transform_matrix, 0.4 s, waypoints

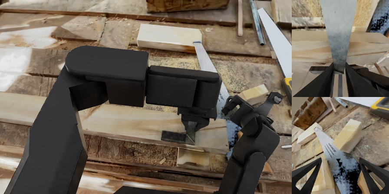R 438 -227 84, 76 2 -65, -33 -85 -41, 99. L 340 -63 127, -35 4 -93, -5 -100 -2, 27. Camera 125 13 748, 43 10 -90, 13 -99 -6
right matrix: 0.567 -0.327 0.756 0.438 -0.521 -0.854 0.021 -0.227 0.638 -0.406 -0.654 0.084; gripper: 0.099
left matrix: 0.934 -0.049 -0.355 0.340 -0.038 -0.999 0.036 -0.063 -0.356 -0.020 -0.934 0.127; gripper: 0.027

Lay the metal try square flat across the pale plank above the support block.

left matrix: 0.937 -0.062 -0.343 0.332 -0.057 -0.998 0.024 -0.080 -0.344 -0.003 -0.939 0.129; gripper: 0.000
